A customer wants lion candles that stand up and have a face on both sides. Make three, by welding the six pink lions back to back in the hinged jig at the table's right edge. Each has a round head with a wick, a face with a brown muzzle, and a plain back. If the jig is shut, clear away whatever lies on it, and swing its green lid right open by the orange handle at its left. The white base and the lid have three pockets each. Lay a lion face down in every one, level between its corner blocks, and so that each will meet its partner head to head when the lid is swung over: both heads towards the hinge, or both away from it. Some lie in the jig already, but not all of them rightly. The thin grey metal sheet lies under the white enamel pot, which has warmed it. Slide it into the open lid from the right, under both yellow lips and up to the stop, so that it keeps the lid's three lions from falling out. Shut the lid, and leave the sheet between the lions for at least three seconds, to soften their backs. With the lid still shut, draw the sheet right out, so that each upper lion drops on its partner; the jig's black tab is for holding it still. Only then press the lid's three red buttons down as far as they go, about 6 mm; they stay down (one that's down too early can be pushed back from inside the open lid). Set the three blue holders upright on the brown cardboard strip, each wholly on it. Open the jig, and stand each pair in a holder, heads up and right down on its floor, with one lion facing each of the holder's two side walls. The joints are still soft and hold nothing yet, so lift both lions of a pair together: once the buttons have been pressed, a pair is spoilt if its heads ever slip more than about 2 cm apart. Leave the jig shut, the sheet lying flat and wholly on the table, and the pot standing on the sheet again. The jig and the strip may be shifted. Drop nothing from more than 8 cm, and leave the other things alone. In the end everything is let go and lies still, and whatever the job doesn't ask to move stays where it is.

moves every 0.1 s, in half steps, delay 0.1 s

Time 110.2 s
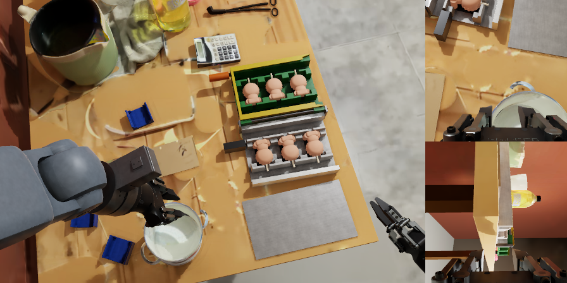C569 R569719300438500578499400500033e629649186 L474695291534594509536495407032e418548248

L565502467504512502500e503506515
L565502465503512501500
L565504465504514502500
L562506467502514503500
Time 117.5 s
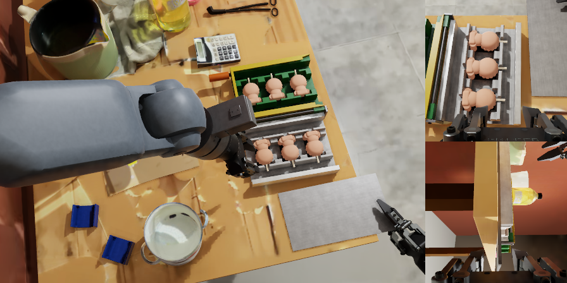C569 R569719298439502579499400501033e629647185 L508694316541590510521501402042e417567274

R500496500 L491506578501494497500
R501496502 L494504547e515506512
R498496501502500499467 L496504548e516506514
R498498501502500499467 L493504559499496498500
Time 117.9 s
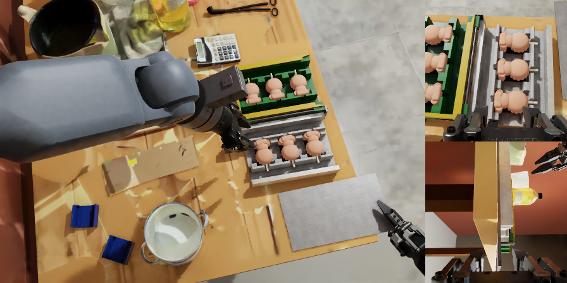C569 R570719298439502580498400501022e629646185 L507695328542590511523501403042e418570277

R498498501500500500479 L489506579501494497500
L494504549
L496504548502498499500
L496506560502496499500
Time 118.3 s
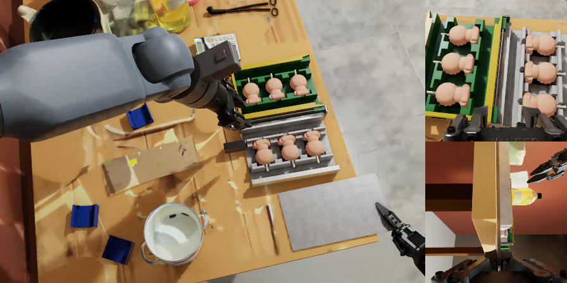C569 R569719298439501580498400500003e629646185 L505695340543589512526501403042e420573280

L491508575
L494504549
L494504549502496499500
L493506559
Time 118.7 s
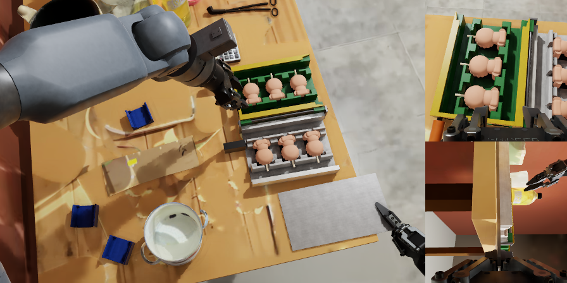C569 R569719298439501580498400500003e629646185 L503696351543589514528501404042e422577284

L490508573499496498500
L495504551e502530518
R503488501 L493504552502496499500e502532518
R504476499 L496504560
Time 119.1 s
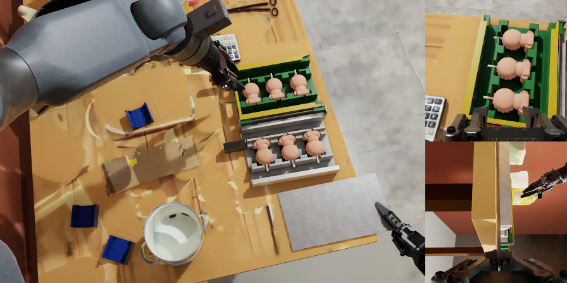C569 R570718298440502580498400501003e630645186 L501697363544589514530500405042e425583288

R503466501 L491506575502496499500
R498474501 L495502551
R517464504502502503498 L495502539502496499500
R537448505502504503498 L498504537
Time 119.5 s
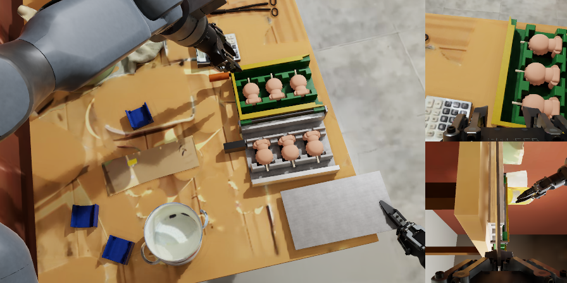C569 R572713299440502580498400501003e632638189 L500697374544588516533501405042e427589292

R538446507503504501498 L498506537
R526464529 L498504523e497524509
R521476551 L501502509e488516503
R520478553 L504502499
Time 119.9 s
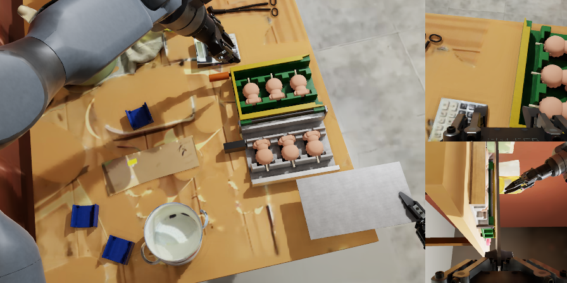C569 R579705305442502581499400501003e635630194 L499698379544588516533501406042e429592293

R515486557 L504502499
R513496563
R513492575
R510490548 L503502498
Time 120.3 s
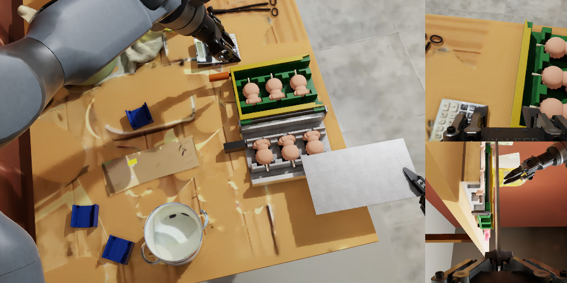C569 R581705315441502581498400502003e635634197 L499697379544588517533501406042e428593293

R509492547 L503502498
R509496561
R516492576 Le488508500
R513490549 Le488508500
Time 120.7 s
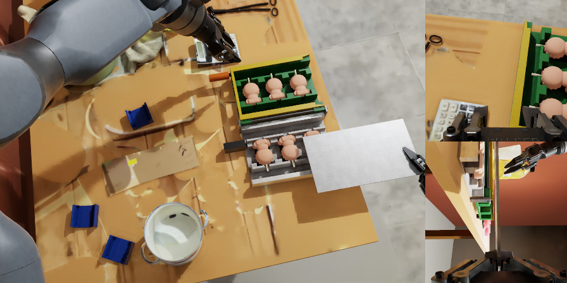C569 R583705326441502581498400502003e633644196 L499698379544588516533501406042e428593294

R512492547
R509498561
R513490575
R510490548
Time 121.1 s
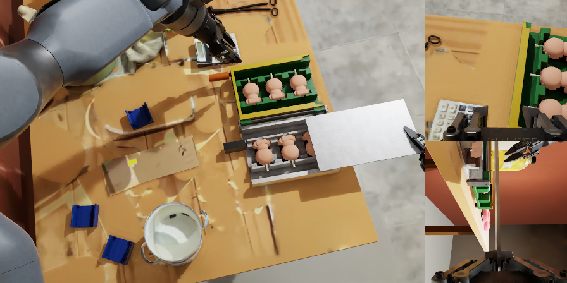C569 R585704340442502581498400501003e629656201 L500698378544588516533501406042e427594294

R510492548
R509500561
R513492575e486536552
R510490548e495512537
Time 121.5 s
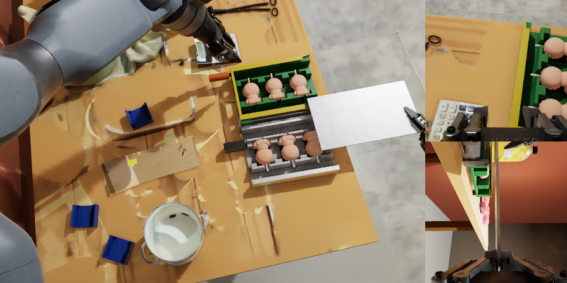C569 R587704351442502581498400501003e626664207 L500698378544588516533501406042e427594294

R510494548
R507498562
R511492569
R510490548e496504541
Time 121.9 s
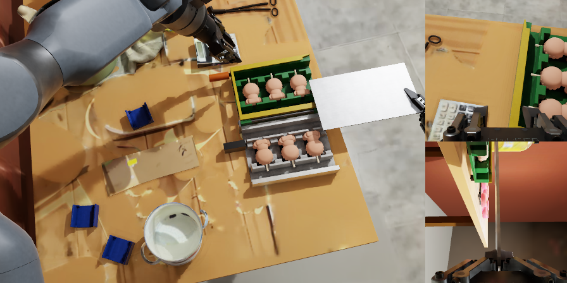C569 R588704362442502581498400501003e624668216 L499698378544588516533501406042e427594294

R506498539e497498535
R501502535
R501500535
R499502527
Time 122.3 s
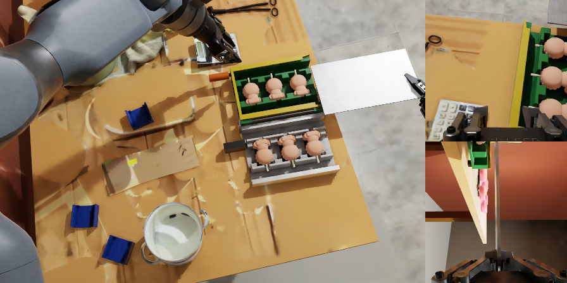C569 R589705369442502581498400501003e622669223 L499698378544588516533501406042e427594294

R500498519e503490519
R497498514e506486517
R497500514
R497500514
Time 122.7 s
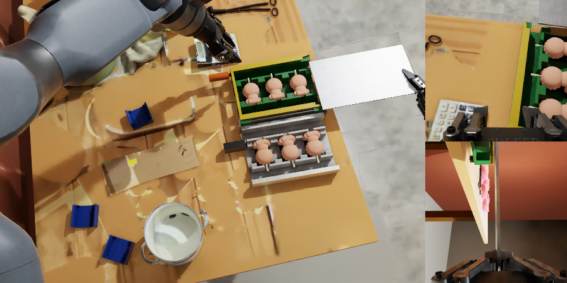C569 R589706372442502581498400501003e622669228 L499698378544588516533501406042e426594294

R494500513 Le490504499
R493500512e502492513 Le490504499
R493500512e503490515
R495500508
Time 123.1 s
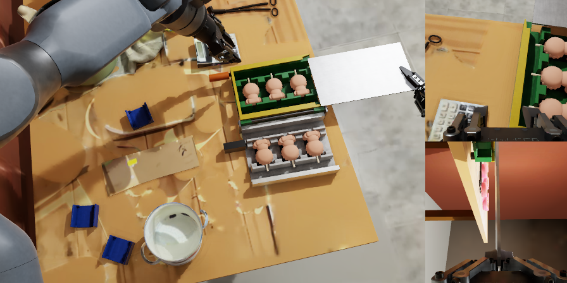C569 R588707374442501581499400501003e621669230 L499698378544588516533501406042e426595294

R501498504
hold
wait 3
R498502504501502497498 L485508491499504503500
R495504508 L470514484497508507500
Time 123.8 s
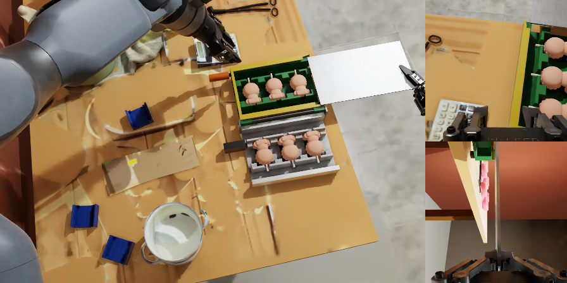C569 R588707375443501582498400500003e621669231 L499698378543589516532501405042e425595294

R491504504501500497498 L452520474496514512500
R488502500 L444522472497520514500
R490502499e508486502 L457516478498514511500
R486502497e509484503 L470518484498510508500
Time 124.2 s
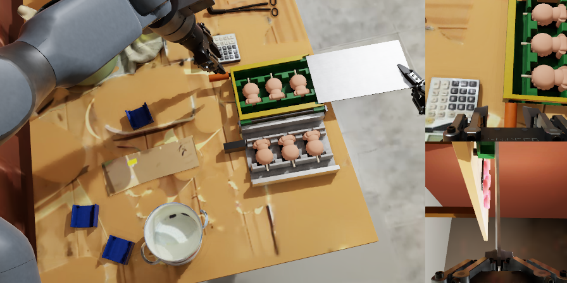C569 R587708375443502582497400500003e621669231 L490703373538592510522501403042e425594293

R481500496 L479520485498512508500
R475502495 L489530490499506506500
R470502494 L502534496
R468504492 L508536497
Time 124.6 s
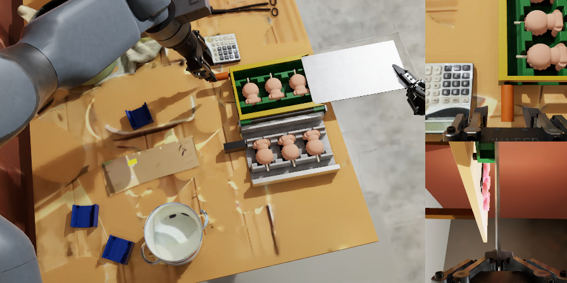C569 R583707375443501582497400499003e622667231 L486708371534594507517502402042e425596294

R467504493 L513534498e499532510
R464504492499500503498 L510518501e494526506
R460506490 L503504501
R453506490498498504498e502498496 L498496504500500500460
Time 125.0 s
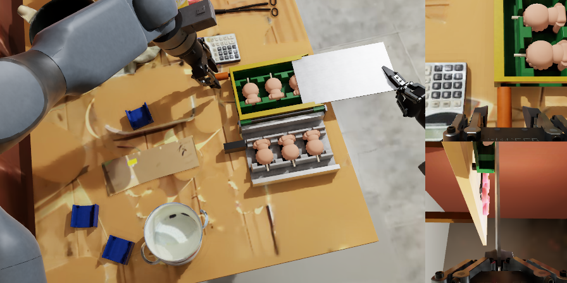C569 R577708374444501583498400499003e622668230 L488713371534594507517501401042e425599295

R450504489e502498499 L498498504500500500460
R445500488 L499498503500500500469
R445498488 L498500501500500500483
R442500488 L500500500500500500483
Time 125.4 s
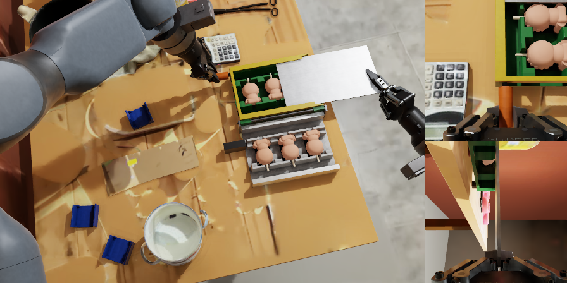C569 R568708372443501582498400500003e622668229 L488712371534594507517501401017e425600295

R442500488 L501500502500500500483e491510501
R439500487 Le488512500
R441500486
R460500490
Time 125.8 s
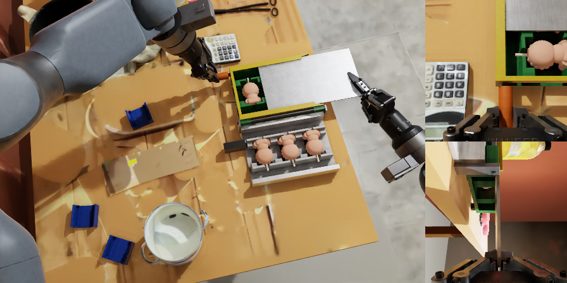C569 R557708370443501582498400500003e621670229 L488712371534594507517501401017e424601295

R466500491
R467500493
R464500492
R471500492
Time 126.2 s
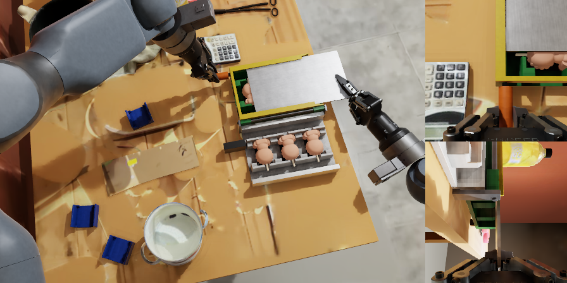C569 R551708369443501582498400500003e620671229 L488713371534594507517501401017e424601295

R477500494
R477500494
R480500494
R485500495
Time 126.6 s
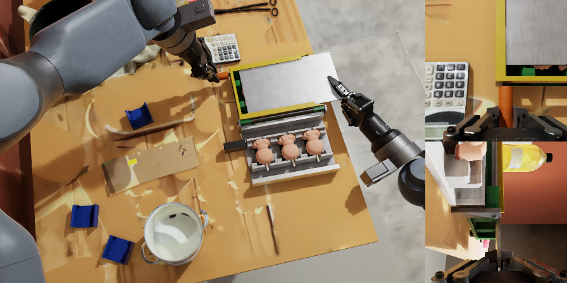C569 R548708369443501582498400500003e619672229 L488713371534594507517501401017e424601295

R485500495
R485500495
R482500495
R487500494 Le491508501
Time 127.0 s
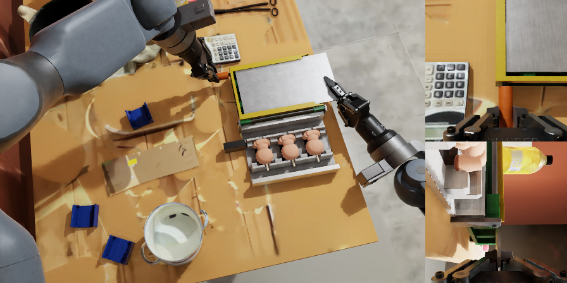C569 R546708369443501582498400500003e619672229 L488713371534594507517501401017e423601295

R491500497 Le491508501
R493500497
R495500496
R496500498
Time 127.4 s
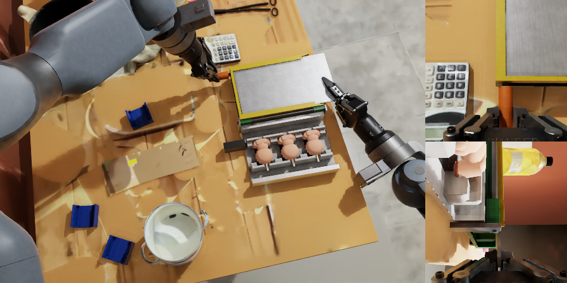C569 R545708368443501582499400500003e619673229 L488712371534594507517501401017e422602295

R496500498
R496500498
R496500498
R496500498
R496500498
R496500498
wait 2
R497500499500500500519
R497500499500500500519
R500500500500500500515
R506504501
R507504503
